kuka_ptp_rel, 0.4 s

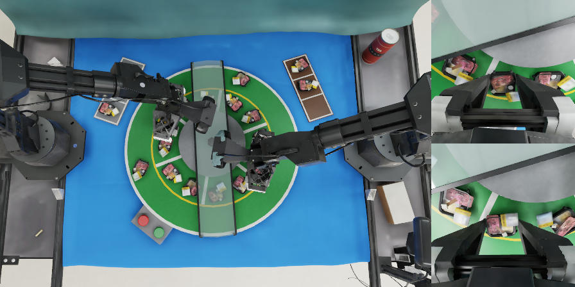R joints 7 12 26 2 51 26, -61 -121 45, 0 -3 -100, 98 -19 1, 43. L joints 12 13 25 -4 51 28, 66 116 44, -1 1 -100, -97 23 1, 35. Camera -174 -7 795, 23 0 -97, 0 -100 0

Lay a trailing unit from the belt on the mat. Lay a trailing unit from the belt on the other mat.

R: PTP_REL {A1 -1.60, A2 -3.67, A3 -0.95, A4 -0.16, A5 4.73, A6 -3.79}
R: GRIP(0.0)
L: PTP_REL {A1 0.45, A2 -3.55, A3 -1.22, A4 0.02, A5 4.80, A6 -2.14}
L: GRIP(0.0)
